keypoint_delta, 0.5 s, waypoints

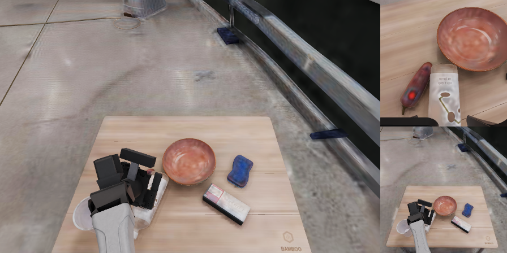R -152 633 277, 20 76 62, 94 3 -33, 74. Camera 741, 0 75 66, 100 1 0

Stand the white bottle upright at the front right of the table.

R499513499504508494504502493
